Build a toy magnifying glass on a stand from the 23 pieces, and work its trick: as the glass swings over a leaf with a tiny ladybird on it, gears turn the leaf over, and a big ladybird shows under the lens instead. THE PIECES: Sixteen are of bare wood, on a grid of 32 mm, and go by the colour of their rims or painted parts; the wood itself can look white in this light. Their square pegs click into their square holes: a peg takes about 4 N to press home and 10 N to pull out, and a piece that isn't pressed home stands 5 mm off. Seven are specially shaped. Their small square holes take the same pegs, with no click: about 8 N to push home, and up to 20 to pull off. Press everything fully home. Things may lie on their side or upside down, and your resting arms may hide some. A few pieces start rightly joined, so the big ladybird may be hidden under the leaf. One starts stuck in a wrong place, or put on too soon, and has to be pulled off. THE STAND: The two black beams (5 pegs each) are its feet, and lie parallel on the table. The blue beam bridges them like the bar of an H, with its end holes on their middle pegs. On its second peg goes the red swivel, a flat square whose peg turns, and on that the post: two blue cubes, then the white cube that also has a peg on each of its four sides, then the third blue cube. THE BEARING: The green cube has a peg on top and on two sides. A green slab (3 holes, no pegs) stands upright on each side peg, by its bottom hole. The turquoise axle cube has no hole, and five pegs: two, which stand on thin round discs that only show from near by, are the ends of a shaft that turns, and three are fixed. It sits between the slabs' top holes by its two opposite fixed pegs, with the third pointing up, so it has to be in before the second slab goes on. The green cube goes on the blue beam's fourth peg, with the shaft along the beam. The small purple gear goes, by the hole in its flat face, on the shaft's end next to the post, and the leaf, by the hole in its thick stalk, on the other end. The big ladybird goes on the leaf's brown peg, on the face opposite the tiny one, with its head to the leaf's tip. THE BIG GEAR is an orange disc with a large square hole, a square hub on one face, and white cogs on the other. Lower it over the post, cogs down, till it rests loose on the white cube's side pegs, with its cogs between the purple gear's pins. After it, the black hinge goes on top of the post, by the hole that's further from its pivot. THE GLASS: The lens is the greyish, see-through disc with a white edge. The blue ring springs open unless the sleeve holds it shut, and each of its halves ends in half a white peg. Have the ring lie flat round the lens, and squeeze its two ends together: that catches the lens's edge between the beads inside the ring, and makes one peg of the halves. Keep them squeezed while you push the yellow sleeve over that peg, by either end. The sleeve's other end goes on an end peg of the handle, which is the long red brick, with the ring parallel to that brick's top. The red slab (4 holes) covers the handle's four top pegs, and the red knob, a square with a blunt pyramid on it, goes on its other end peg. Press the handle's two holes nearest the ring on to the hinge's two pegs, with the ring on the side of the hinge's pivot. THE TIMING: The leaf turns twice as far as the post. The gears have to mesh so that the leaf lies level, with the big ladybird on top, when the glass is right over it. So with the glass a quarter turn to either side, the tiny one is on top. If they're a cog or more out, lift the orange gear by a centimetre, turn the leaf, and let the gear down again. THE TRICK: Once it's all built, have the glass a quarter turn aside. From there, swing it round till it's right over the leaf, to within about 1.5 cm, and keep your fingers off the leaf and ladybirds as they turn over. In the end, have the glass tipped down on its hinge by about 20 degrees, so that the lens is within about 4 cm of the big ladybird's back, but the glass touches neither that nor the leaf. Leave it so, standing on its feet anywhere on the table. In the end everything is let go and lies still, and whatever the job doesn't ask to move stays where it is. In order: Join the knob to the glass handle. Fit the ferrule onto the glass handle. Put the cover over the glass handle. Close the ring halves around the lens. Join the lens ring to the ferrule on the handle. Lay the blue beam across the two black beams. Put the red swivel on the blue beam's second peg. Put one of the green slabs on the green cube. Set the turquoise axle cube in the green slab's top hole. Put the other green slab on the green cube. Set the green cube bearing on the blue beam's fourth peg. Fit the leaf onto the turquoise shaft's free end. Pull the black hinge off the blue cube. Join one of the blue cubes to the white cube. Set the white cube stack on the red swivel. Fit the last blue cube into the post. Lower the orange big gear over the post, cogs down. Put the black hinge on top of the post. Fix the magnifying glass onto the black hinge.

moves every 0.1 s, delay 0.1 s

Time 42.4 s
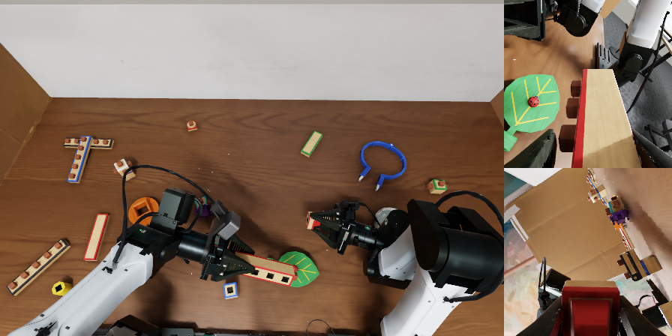C561 R534668303405503532486586451031 L500649275594528480502437422043

R497497487
R498498494
R499501498
R499502499
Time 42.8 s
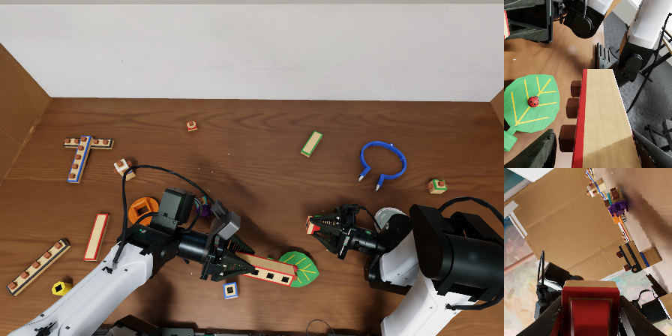C561 R533666300405503531486586450031 L500649275594528480502437422043

R499502499
R499502499
R499502499
R499502499
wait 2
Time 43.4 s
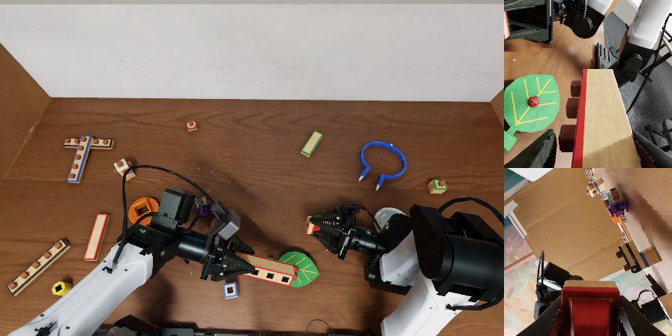C561 R533666300405503531486586451031 L500649275594528480502437422043

hold
R499499491498500500490
R499499491
R499497495
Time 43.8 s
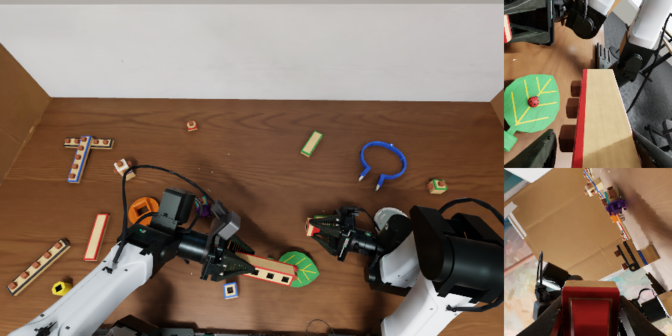C561 R533667298405503531486584448031 L500649275594528480502437422043

R500497500
hold
hold
R503490508502502499490
